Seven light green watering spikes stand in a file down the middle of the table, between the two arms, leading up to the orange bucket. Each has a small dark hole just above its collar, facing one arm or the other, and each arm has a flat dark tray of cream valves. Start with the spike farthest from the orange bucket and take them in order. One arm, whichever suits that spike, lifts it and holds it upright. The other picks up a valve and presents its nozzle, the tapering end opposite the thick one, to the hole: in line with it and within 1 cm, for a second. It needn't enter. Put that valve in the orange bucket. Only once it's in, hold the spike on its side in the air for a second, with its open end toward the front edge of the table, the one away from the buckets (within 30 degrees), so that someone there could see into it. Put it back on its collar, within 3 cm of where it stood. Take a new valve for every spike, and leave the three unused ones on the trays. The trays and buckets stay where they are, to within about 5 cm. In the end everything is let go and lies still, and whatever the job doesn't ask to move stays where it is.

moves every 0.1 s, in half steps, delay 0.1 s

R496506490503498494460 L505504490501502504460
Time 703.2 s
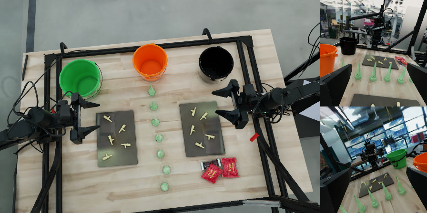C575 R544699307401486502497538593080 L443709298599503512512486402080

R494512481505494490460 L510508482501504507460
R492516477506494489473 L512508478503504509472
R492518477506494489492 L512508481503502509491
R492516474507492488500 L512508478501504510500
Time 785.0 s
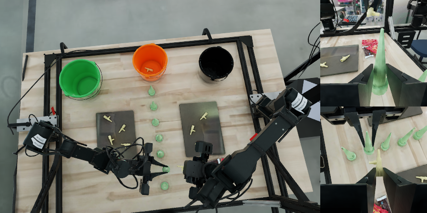C575 R517719255447584511518498598009 L505733249596527493492501400017

R412504599502510487493
R408506619502510487493
R412506637502510487493
R419508653499508487493
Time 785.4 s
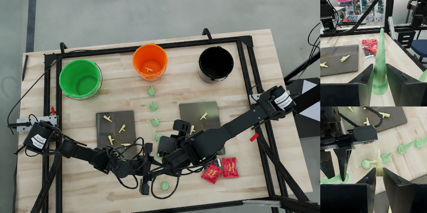C575 R499720278456589515524496597009 L505733249596527493492501400017

R427508665498510489493
R439508675497510491493
R455506680496510493493
R470506682496508496493
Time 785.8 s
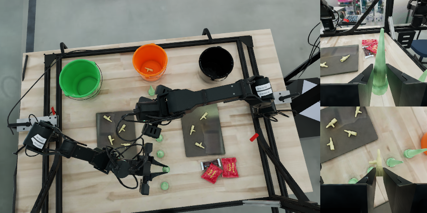C575 R486722312463592515531497595009 L505733249596527493492501400017

R484508676496508496493
R497508667496506498493
R508506649496506498493
R516504631497506500493
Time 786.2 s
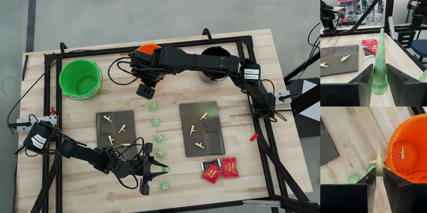C575 R485724346466593514536499593009 L505733249596527493492501400017

R516504605
R516504578499502501493
R510502546
R504500516
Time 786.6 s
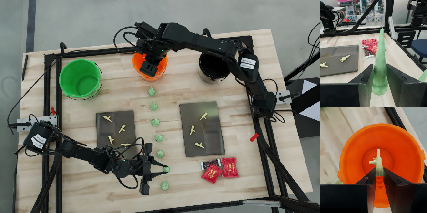C575 R488724363466593514538501592009 L505733249596527493492501400017

hold
hold
hold
hold
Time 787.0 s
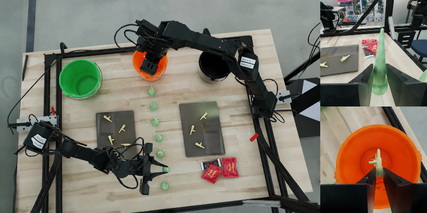C575 R488724363466593513538501592009 L505733249596527493492501400017

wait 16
R499512501499500499493
R496520501499500496493
R496526501497500494493
R496528501496500493493
R497524503497500494493
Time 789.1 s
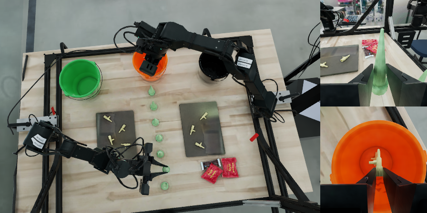C575 R487729363469594512538501592009 L505733249596527493492501400017

R497528503499500493493
R497528503499500493493
R497526503497500494493
R496524501497500494493
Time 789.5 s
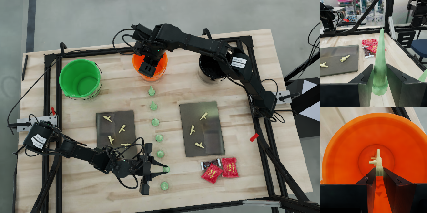C575 R487734363473596510538501592009 L505733249596527493492501400017

R496526501497500494493
R496526501497500494493
R496528501496500493493
R496526501499500493493
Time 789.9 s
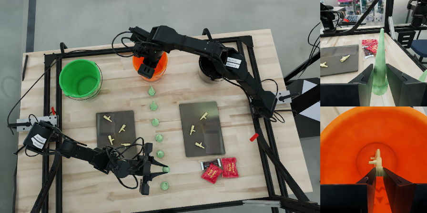C575 R486740364477597508538501592009 L505733249596527493492501400017

R496524501499500493493
R497526503497500494493
R497528503497500494493
R497516503499500496514
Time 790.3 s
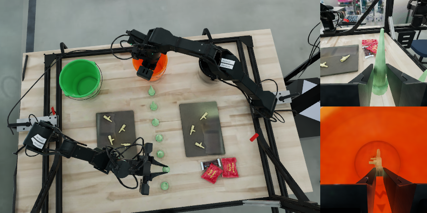C575 R486745364482598506538501592009 L505733249596527493492501400017

R499506501499500499514
R500500500500500500511
hold
R501490499503500503500
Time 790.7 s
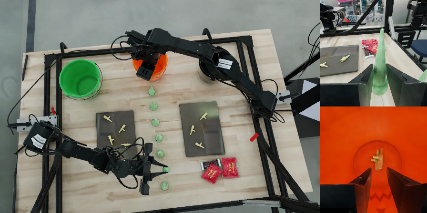C575 R486746364483598506538501592021 L505733249596527493492501400017

R503476497503500506500
R503472497501500507500 L500500500455488504490
R504470499503500509500 L501498499411478507490
R504472499504500507500 L500498500389474508490
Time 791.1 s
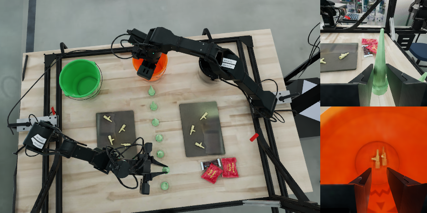C575 R486741363478597508538501592021 L506733250596527493501472404017

R504474499503500506500 L500498500398476505490
R501482499 L500500500431484505490
R501484499501500504500 L500500500439486505490
R503482500503500506500 L499502499433486505490
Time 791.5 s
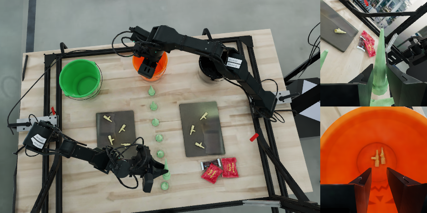C575 R487737363475597509538501592021 L506733250596527493516427433017

R503480500 L500500500428482505490
R501488499 L499500499459490503490
R500488500503500503500 L500500500462492503490
R501488499 L500500500453490503490
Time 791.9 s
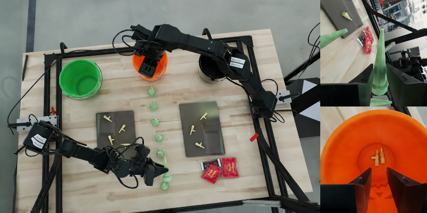C575 R487734363473596510538501593021 L506733250596526493522409465017

R501486499501500504500 L500498500446488504490
R503486500 L500502500452488504490
R501492499 L500502500466492502490
R500492500503500503500 L500500500484496501490
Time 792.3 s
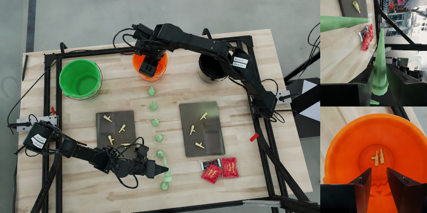C575 R487732363471595510538501593021 L506733251596526493526403500017

R500488500
R500492500
R500492500
R501492499500500503500
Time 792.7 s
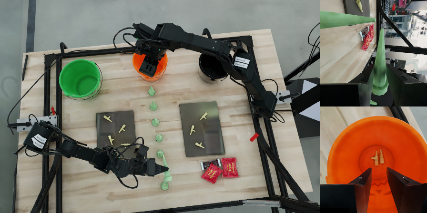C575 R487731363470595511538501593021 L505734251596526493526404501017

R501494501
R500494500
R501492499503500503500
R501494499
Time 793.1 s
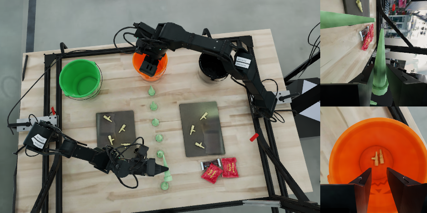C575 R488729363469594511538501593021 L505733251596526493526404501017

R503494500
R503492500
R500492500
R500492500501500504500
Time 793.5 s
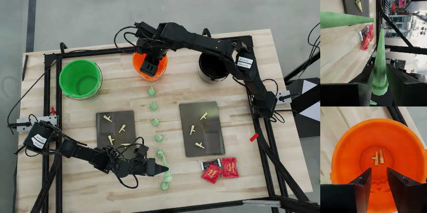C575 R488728363468594512538501593021 L505733251596526493526404501017

R501490499
R501494499
hold
hold
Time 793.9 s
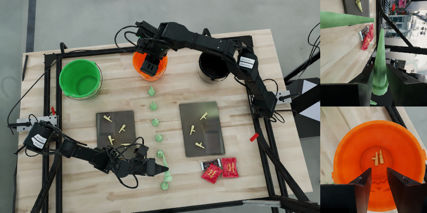C575 R488727363467593512538501593021 L505733251596526493526404501017

hold
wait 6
R502500490503498503519 L499500499544510497490
R503496483503496506519 L499500499588522494490
R502494476503496506512 L500500500611528492490
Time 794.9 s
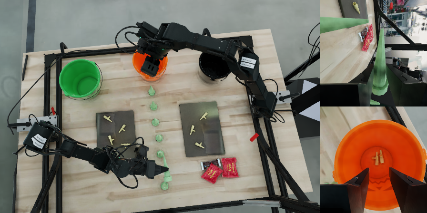C575 R488726361465593513537501593038 L505733250596526493523407471017

R505494476503496506500 L501500499611526492490
R505494476504494504500 L500500500612526491490
R505496476504494504500 L500498500612526491490
R505494476504494507500 L500502500613526492490
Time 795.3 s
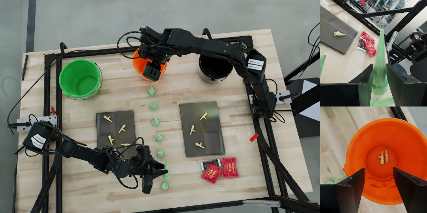C575 R489725356461591513533500594040 L505733250596526493506454411017

R504494477504496507500 L500502500612526494490
R504494477503496506500 L501510501565516496490
R504494477503494506500 L503520500521504499490
R505494476503494506500 L501528499
